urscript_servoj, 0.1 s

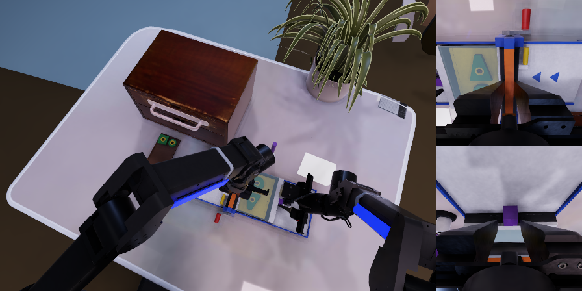R joints -2 139 84 -29 -39 -91, 405 -163 54, -1 64 -77, -100 1 1, 33. L joints -37 142 110 -51 -1 -35, 381 -11 95, -1 0 -100, 1 100 0, 13. Camera 225 -25 803, 36 14 -92, 32 -95 -2
servoj([-0.0284, 2.4248, 1.4706, -0.5093, -0.6875, -1.5801]) # right
rq_move(160) # right
servoj([-0.6452, 2.4750, 1.9205, -0.8887, -0.0141, -0.6188]) # left
rq_move(218) # left

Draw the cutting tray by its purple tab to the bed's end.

servoj([-0.0291, 2.4526, 1.4836, -0.4911, -0.6864, -1.5850]) # right
rq_move(158) # right
servoj([-0.6399, 2.5138, 1.9028, -0.8932, -0.0146, -0.6148]) # left
rq_move(255) # left
